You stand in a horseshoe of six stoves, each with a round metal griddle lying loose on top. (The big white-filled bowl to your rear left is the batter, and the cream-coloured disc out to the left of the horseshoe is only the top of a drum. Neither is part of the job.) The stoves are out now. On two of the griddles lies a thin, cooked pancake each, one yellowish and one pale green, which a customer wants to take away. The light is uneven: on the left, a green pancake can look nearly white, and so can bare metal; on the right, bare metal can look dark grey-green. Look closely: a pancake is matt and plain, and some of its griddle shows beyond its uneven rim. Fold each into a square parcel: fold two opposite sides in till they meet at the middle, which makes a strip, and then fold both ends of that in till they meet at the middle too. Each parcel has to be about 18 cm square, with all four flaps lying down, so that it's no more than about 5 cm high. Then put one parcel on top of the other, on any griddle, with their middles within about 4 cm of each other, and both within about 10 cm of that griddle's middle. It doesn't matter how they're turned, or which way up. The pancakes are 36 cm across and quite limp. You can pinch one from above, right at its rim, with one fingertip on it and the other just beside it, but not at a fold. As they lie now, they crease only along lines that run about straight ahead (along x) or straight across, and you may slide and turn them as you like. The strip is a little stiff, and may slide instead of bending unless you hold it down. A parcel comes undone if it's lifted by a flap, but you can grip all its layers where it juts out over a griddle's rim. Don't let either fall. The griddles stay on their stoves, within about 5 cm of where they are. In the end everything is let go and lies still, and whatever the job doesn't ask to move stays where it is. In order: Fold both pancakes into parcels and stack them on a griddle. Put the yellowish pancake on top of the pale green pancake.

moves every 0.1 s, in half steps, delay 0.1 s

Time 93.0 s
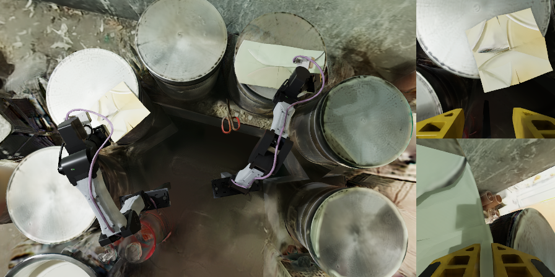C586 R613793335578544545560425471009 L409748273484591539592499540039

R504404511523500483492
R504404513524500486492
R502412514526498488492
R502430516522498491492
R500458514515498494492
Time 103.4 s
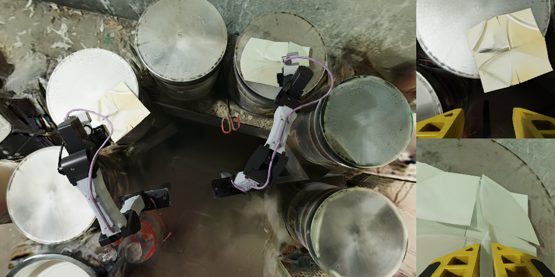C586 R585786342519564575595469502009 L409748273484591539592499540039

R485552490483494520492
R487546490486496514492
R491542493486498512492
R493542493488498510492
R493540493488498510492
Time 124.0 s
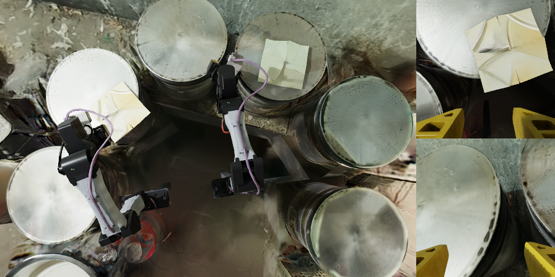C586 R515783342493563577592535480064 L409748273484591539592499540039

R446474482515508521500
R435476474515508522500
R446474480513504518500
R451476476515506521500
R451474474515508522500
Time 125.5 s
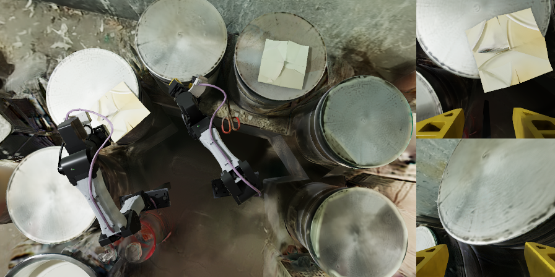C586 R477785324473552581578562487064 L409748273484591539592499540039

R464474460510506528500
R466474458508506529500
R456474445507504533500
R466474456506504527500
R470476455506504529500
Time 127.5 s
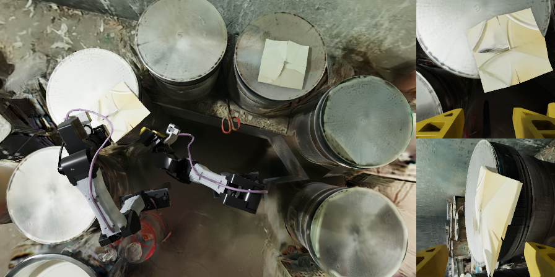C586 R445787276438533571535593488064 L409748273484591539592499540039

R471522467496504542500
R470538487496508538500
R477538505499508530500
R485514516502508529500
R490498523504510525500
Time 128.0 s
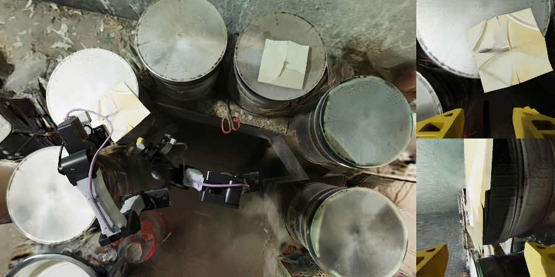C586 R438798269433526569523596485064 L409748273484591539592499540039

R493496521505508521500
R497496522505508517500
R497494522504508515500
R497492522504508513500
R497492520504506511500
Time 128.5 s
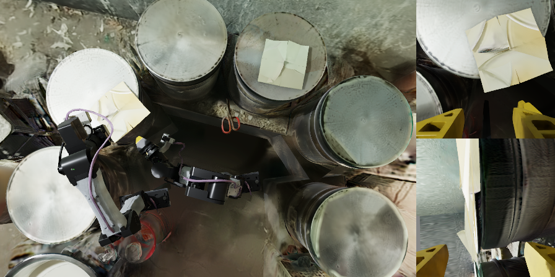C586 R436802271433521571516598486064 L409748273484591539592499540039

R499496520505506509500
R501502520503506507500
R502496516503506507500
R504492513503504505500
R506488511503504505500
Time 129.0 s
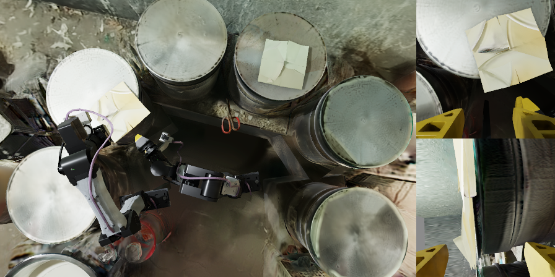C586 R434803273433519572513598487064 L409748273484591539592499540039

R507490509
R507492509
R507494509
R507496509
R507498507
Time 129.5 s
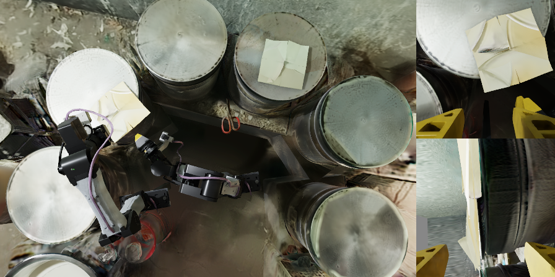C586 R435802273433517573511599487064 L409748273484591539592499540039

R504500503
hold
R502504498
R502504498
R502504498
R502504498
R502504498
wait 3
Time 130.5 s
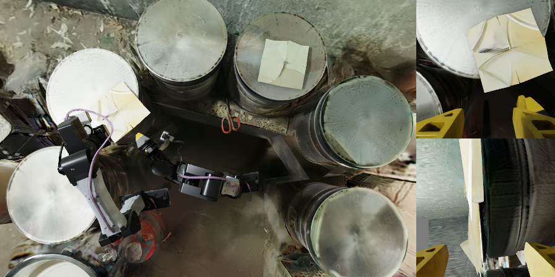C586 R435802274434516574511599488064 L409748273484591539592499540039

hold
R483500518
R471500532
R461500541
R460498536
R466502521498494498500
R471504516498494498500
R474504514498494498500
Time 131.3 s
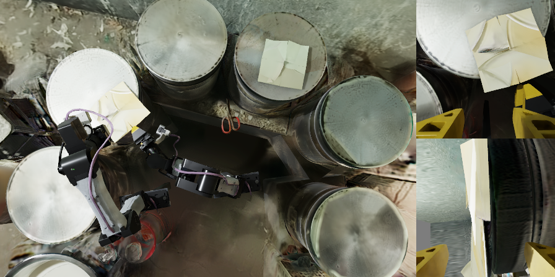C586 R431801281436515575509599488064 L409748273484591539592499540039

R476504514498494498500
R476502514
R476502512
R476502512
R476502511
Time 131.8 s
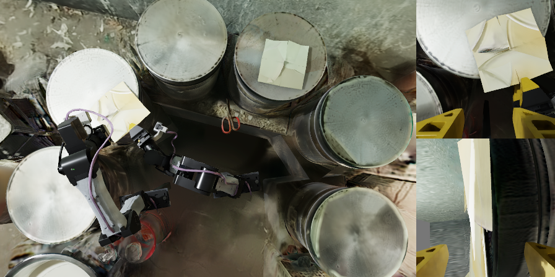C586 R428802284435515575510599488064 L409748273484591539592499540039

R483502507498496498460
R485502504498496498460
R488502502498496498460
R488500502500496498474
R490500500500496498483
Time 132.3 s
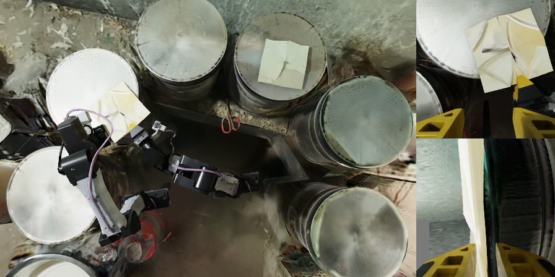C586 R427801285435515575509599488010 L409748273484591539592499540039

R492510499497496495500
R496518497495496493500
R496518497495498495500
R496518497495498495500
R499518496495498495497
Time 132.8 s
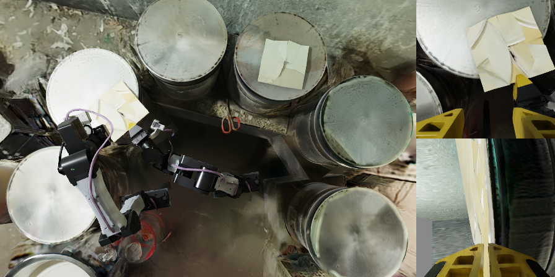C586 R426800286435513575509599490003 L409748273484591539592499540039

R499518496495498495497
R501518496495498495497
R501516496497498495497
R501514496
R501514496
R501512496
R501512496
R501512496
R501512496
R501512496
R501512496
R501512496
R501512496
R500512498
R500510498
R500510498
R500510498
R500510498
R502510498
R502510498
R502510498
R502510498
R502510500
R502508500
R502508500
R510476489
R517442482
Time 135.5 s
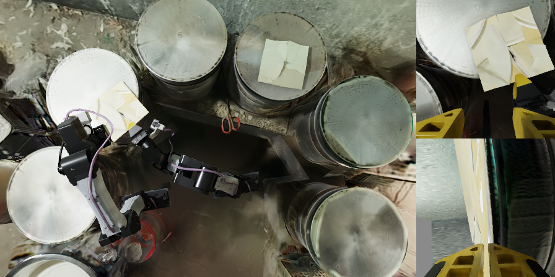C586 R425800286434514574509599489003 L409748273484591539592499540039

R530400474507508505497
R539364470518516515497
R556348506523524522497
R546356527525524524498
R536358540526524530498
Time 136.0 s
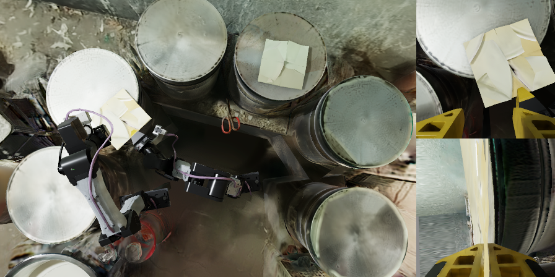C586 R430797279433523571518597485003 L409748273484591539592499540039

R548336560529526533498
R541340553529524535498
R533336548531522537498
R517348533531518537498
R529352547529516533498
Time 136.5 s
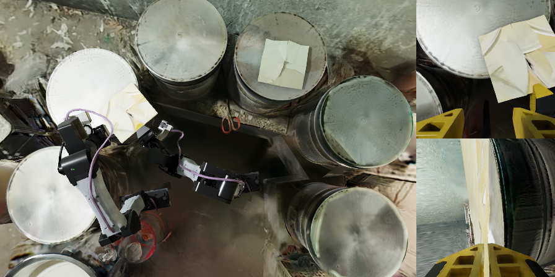C586 R436793284437524574518597484003 L409748273484591539592499540039

R528350545529516533498
R524348540531516535498
R512348526533514537498
R507354519533512535498
R507354519533512535498
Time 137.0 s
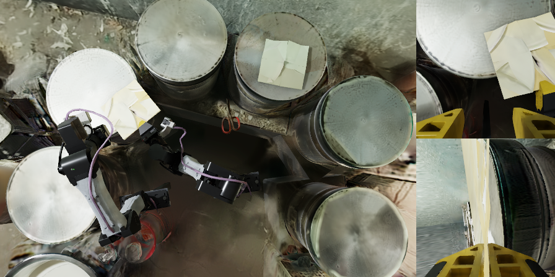C586 R438793287439526575519596482003 L409748273484591539592499540039

R507354519533514535498
R526350542531514535498
R541356563525514532498
R537380560520512529498
R542404557516510525498
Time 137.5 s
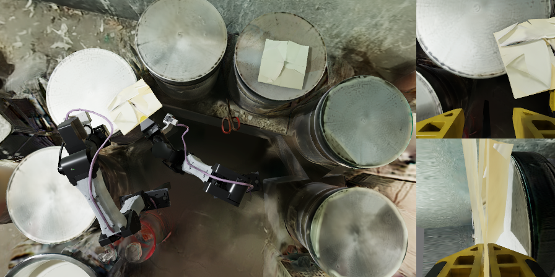C586 R443782292441518579514598488003 L409748273484591539592499540039

R543422549513506518498
R552426555512504516498
R544428545514504516498
R549434536514504516498
R554446531514504516498
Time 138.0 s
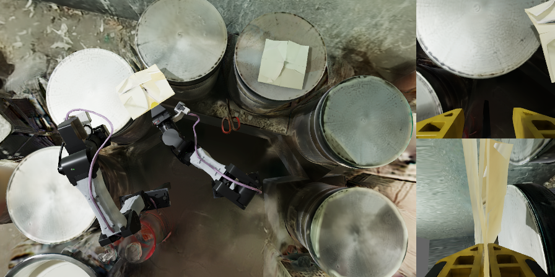C586 R453776303446516583511599487003 L409748273484591539592499540039

R570448533514506514498
R558446529516508515498
R554444529516508515498
R558446529518508515498
R573448536518508515498
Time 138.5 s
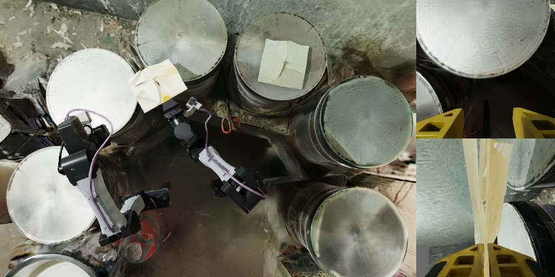C586 R465776309450518585510598485003 L409748273484591539592499540039

R560448531518508513498
R554442531520508513498
R554442532520506513498
R569444539520508513498
R558446533521508511498
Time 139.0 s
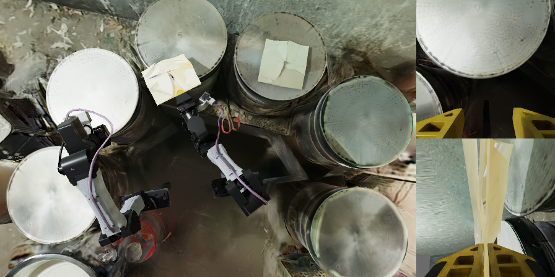C586 R478776316456518588508598483003 L409748273484591539592499540039

R554444529523508510498
R556444529523508510498
R573442536523512510498
R560442529523512510498
R557440525525512508498
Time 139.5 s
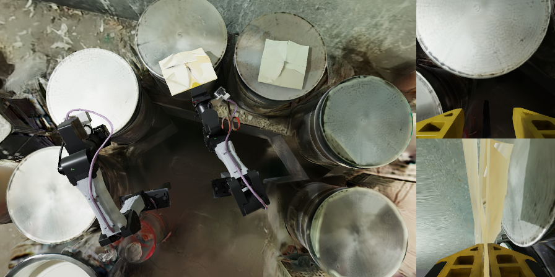C586 R493777323464519591506598482003 L409748273484591539592499540039

R561440524525512508498
R577440528525516506498
R565440524525514506498
R562440520526514504498
R566440518526516504498
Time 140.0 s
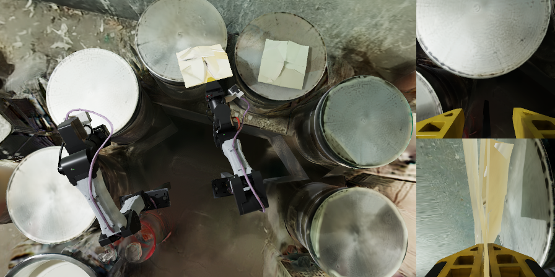C586 R505777327473519594504598481003 L409748273484591539592499540039

R584440521526520504498
R568438517526518502498
R567440514526518502498
R569438513526518500498
R587438513526522500498
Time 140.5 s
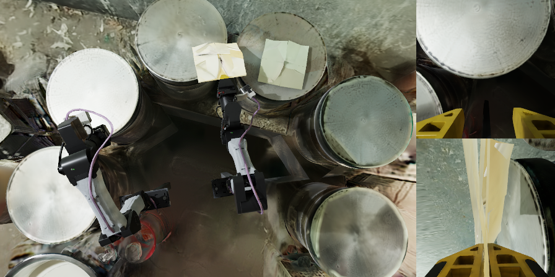C586 R519777330484519597501598481003 L409748273484591539592499540039

R571438511526518500498
R567438512527518498498
R571438513527518498498
R586438517527522498498
R570438517527520496498
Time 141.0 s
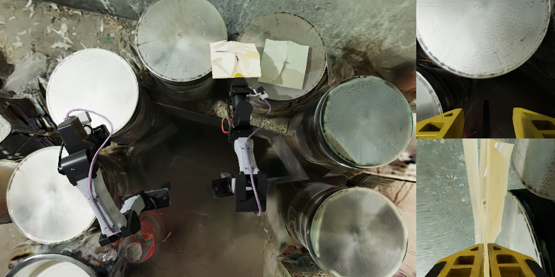C586 R534777331496519598499598481002 L409748273484591539592499540039

R568438520527518496498
R573436525527520496498
R593432528527524494498
R575430526527520494498
R572430521525520494498
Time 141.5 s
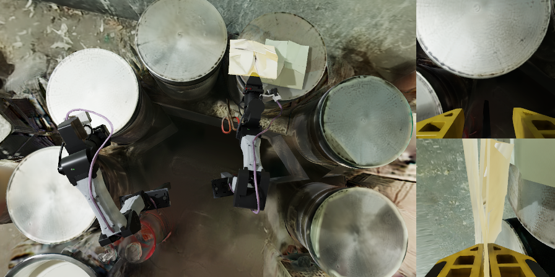C586 R549778333509521597496598480002 L409748273484591539592499540039

R576434518523520493498
R590440518521524493498
R578444516521520493498
R565448512517518493498
R558448507517516493498
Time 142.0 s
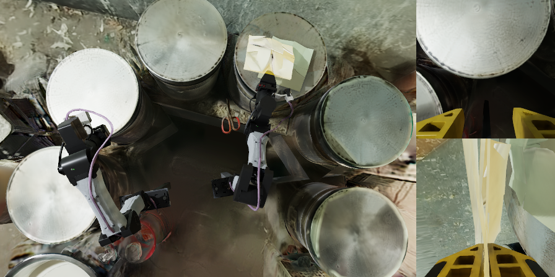C586 R562777334520521596493598480002 L409748273484591539592499540039

R558446507517516493498
R556446506517514493498
R547448507515512492498
R541448508517512493498
R537448510518510491498
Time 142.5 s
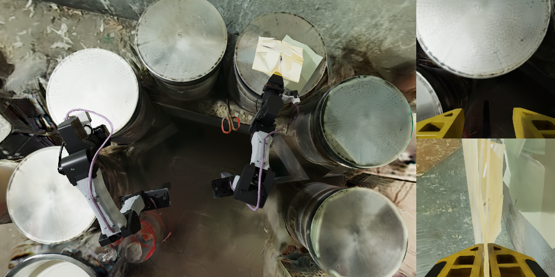C586 R570777333526524594491597478002 L409748273484591539592499540039

R535448509518510491498
R537448510518510491498
R537448510518510491498
R530446513520508489498
R524446514520508489498
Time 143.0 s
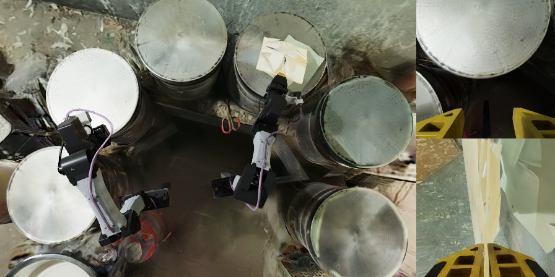C586 R573777332529526592490596476002 L409748273484591539592499540039

R520446513520506489498
R520444513522506489498
R520444513522506489498
R520442515522506489498
R518444513522506489498
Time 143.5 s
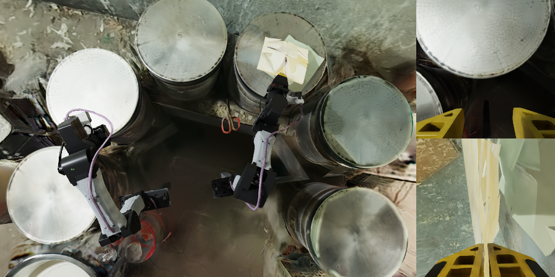C586 R574777332529527592490596475002 L409748273484591539592499540039

R513448510520504489498
R507458505518502491498
R505466505513502494498
R501474504511500496498
R500484502506500499498
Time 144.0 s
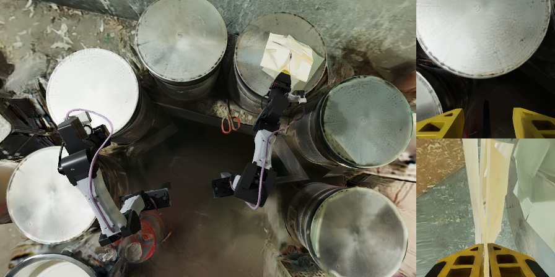C586 R576773333532520593493598482002 L409748273484591539592499540039

R498492502
hold
hold
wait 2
R523504512502514498498
R545504521507528497498
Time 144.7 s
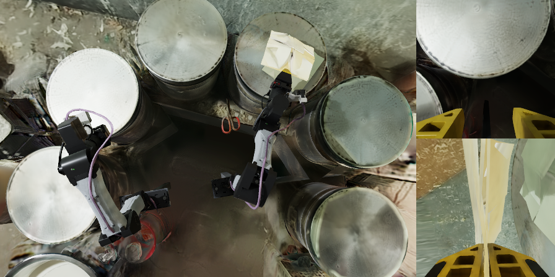C586 R576770334533516593494599485002 L409748273484591539592499540039

R557520527504536499498
R556532521500536502498
R533544509491526507498
R516546500486516510498
R505542497486508512498
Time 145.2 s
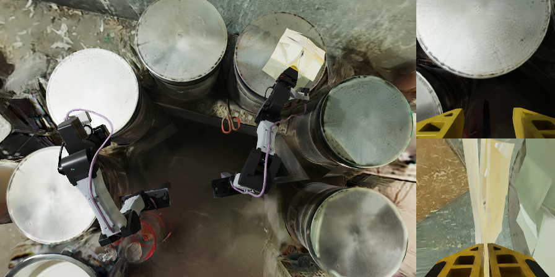C586 R586775338549517585492598485002 L409748273484591539592499540039

R497550495479504515498
R493554495475502516498
R491556493473500518498
R491550493478500515498
R489548490478500515498
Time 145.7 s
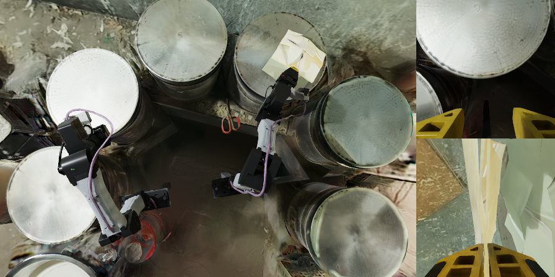C586 R586779338550527582486596477002 L409748273484591539592499540039

R489546490478500515498
R487544490478498515498
R488544488478498515498
R486546488478498515498
R488538488482498513498
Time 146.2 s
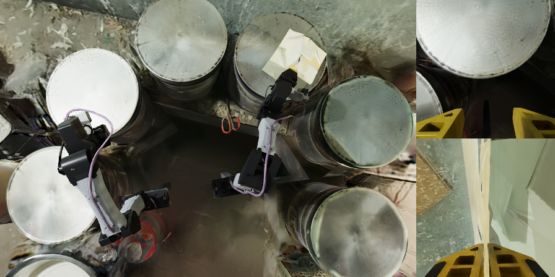C586 R586783337549537579481593469002 L409748273484591539592499540039

R487532490486498510498
R489528490489498508498
R489526492491498509498
R489524492491498509498
R489524492491498507498
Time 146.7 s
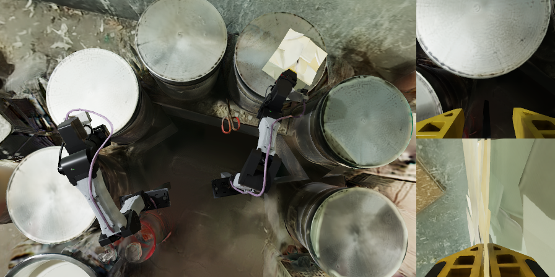C586 R586785337548540578478592466002 L409748273484591539592499540039

R491522493491498507498
R491522493491498505498
R491522493491498505498
R493520493493498505498
R493518493493498503498
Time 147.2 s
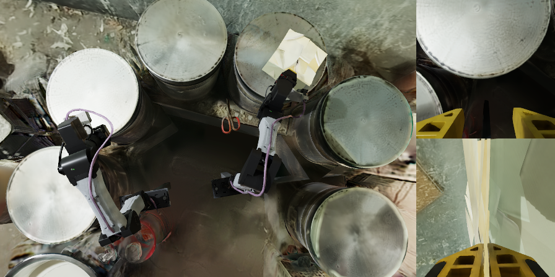C586 R586785337548541577477591465002 L409748273484591539592499540039

R493518493493498503498
R493518493493498503498
R495518495493498503498
R495518495493498503498
R495516495
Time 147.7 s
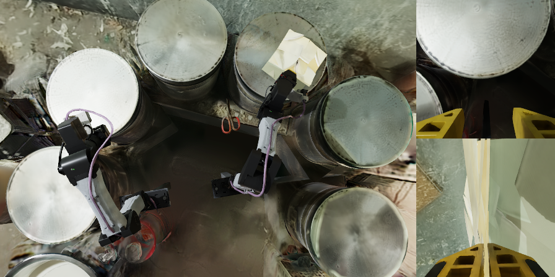C586 R586785337548542577477591465002 L409748273484591539592499540039

R494514497
R496512497
R496512497
R496512497
R496512497
R498508498
R498508498
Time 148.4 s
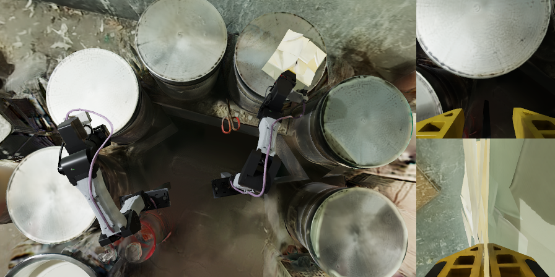C586 R585786336547543577476590464002 L409748273484591539592499540039

R498508498
R498508498
R498506498
R498506498
R500506498
R500506500
R500506500
R500506500
R500506500
R500506500
R500506500
R500506500
R501492504485500508540
R505480509471500516540
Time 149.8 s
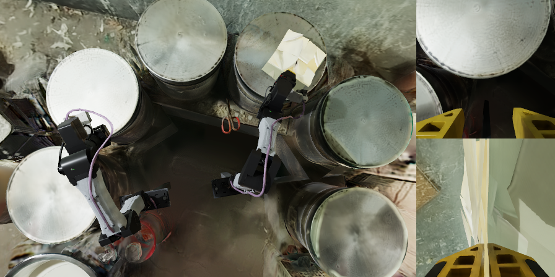C586 R585788336546546576475589461009 L409748273484591539592499540039

R510462512469502519532
R519422521481506515508
R517424509484508514500
R512444498479508515500
R500446474491508507500
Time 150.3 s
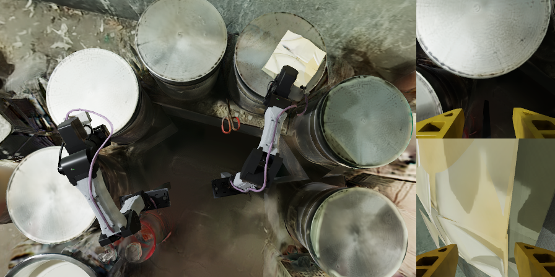C586 R581791334532575558462566435047 L409748273484591539592499540039

R492436458504508499500
R502430474518508491500
R500378476529508484500
R496336483535508481500
R503348496537508481500
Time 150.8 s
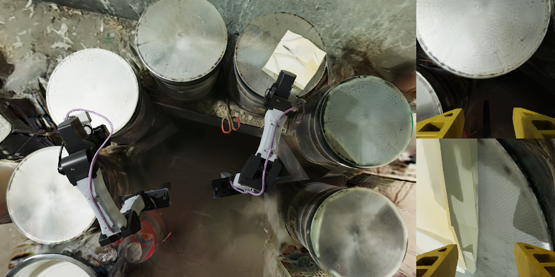C586 R574792321525586544457550425047 L409748273484591539592499540039

R502340486535510481500
R501334478533510481500
R507352491533510481500
R504334484536510479500
R500330474534512479500
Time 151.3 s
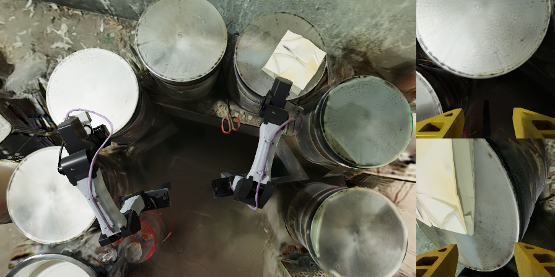C586 R567777312523586545457551426047 L409748273484591539592499540039

R508352485532510479500
R518378501534510479500
R532408515531512481500
R535422526531512481500
R535420534534512479500
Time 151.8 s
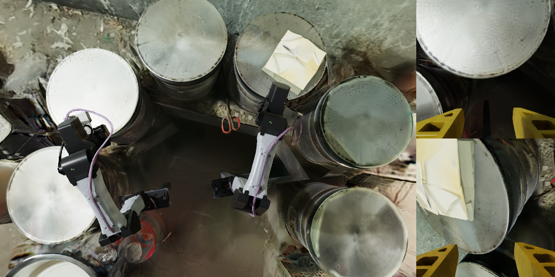C586 R563767305524586545457550425047 L409748273484591539592499540039

R537418538536510479500
R533420537535508481500
R527434534533506485500
R520450529526504488500
R512468524519502493500
